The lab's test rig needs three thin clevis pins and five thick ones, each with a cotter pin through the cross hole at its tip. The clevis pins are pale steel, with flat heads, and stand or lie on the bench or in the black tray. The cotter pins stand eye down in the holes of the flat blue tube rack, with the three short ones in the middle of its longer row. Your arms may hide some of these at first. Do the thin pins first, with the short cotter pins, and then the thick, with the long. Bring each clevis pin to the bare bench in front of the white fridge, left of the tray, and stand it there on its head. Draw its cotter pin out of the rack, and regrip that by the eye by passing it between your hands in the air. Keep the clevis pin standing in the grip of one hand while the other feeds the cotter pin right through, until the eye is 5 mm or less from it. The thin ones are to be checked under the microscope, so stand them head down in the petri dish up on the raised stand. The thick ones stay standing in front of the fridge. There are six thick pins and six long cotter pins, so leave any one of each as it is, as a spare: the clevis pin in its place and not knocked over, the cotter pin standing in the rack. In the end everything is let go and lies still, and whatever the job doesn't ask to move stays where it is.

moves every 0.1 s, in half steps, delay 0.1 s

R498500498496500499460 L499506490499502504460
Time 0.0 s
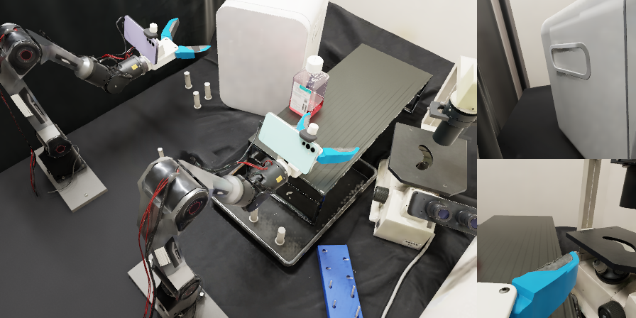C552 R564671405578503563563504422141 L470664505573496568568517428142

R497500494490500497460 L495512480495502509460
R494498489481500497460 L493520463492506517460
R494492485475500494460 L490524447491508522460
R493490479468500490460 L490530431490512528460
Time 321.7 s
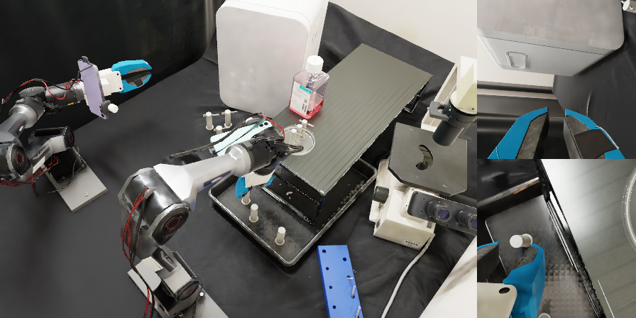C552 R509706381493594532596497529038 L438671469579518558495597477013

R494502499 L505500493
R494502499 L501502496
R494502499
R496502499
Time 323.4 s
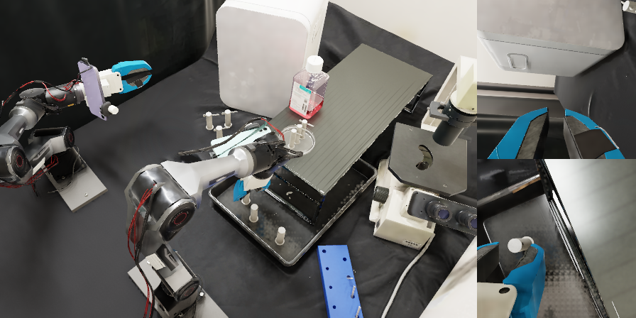C552 R507712383490594532596500529038 L438671468580517558495597478013

R495520505
R495522505
R495524507
R495524507
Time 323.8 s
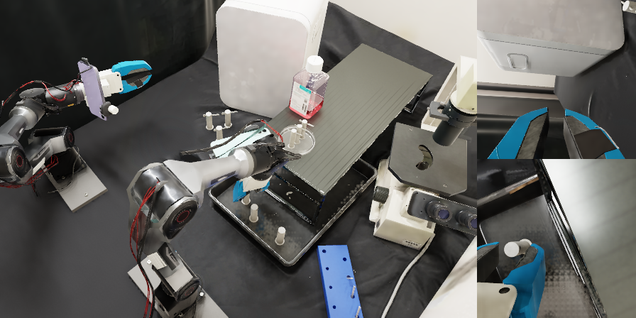C552 R507715384490594532596500529038 L438671468580517558495597478013

R494516503
R494512501
R496508499
R496506499
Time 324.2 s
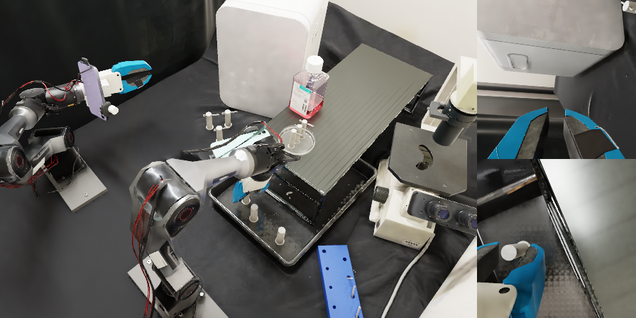C552 R507716384490594532596500529038 L438671468580517558495597478013

R496506501
R496506499
R496506499
R498504500
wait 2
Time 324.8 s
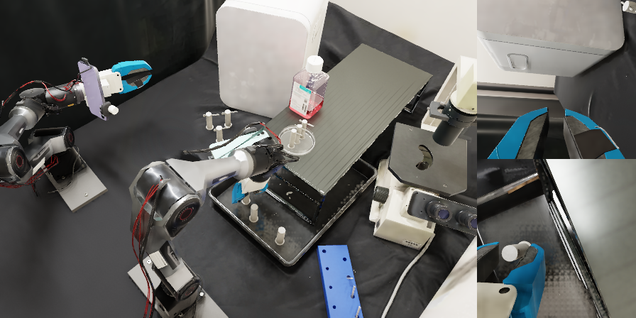C552 R507717384490594532595500530038 L438671468580517558495597478013

hold
hold
R500500500500500500462
R500500500500500500462
R500500500500500500477
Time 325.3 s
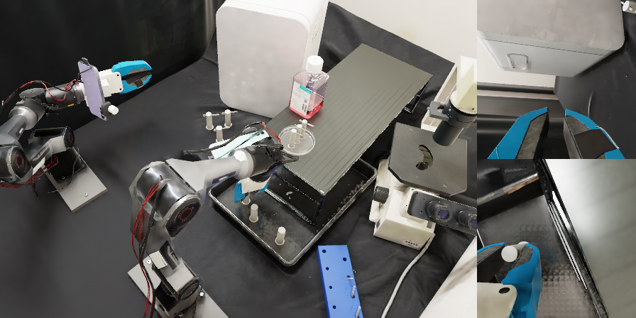C552 R507717384490594532596500530017 L438671468580517558495597478013

R500500500500500500483
R500500500500500500483
R500500500500500500483
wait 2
R498486502
R497474505
R488454516500504498490
R484434529501506496490
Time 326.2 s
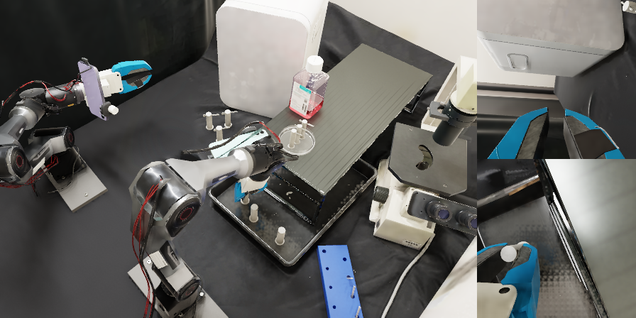C552 R505715385490594531596501530017 L438671468580517558495597478013

R472420546503512492490
R464414560507516491490
R461422566507520493490
R461432566508522497490
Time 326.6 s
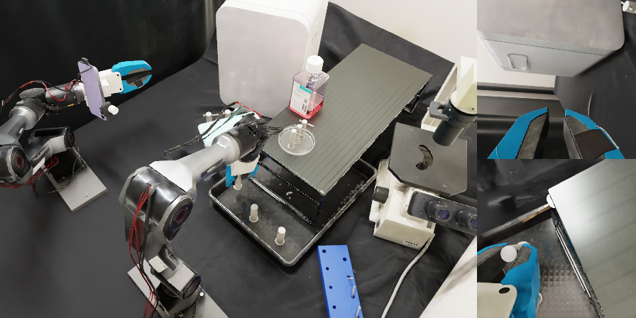C552 R499706392494595532597498525017 L438671468580517558495597478013

R468440561508520497490
R469452563508520497490
R466464570506518499490
R466472574504518501490
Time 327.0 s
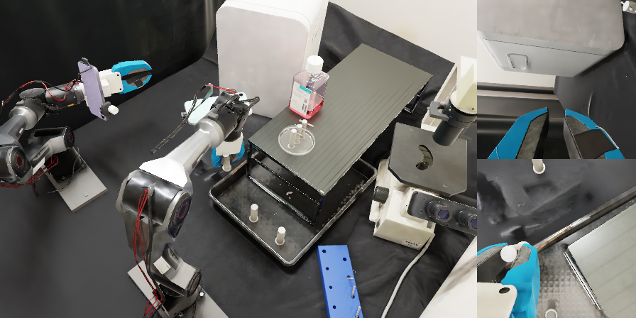C552 R491699403498594534599497514017 L438671468580517558495597478013

R469482579502516502490
R470488583502516502490
R473492577502514500490
R472498575502514500490
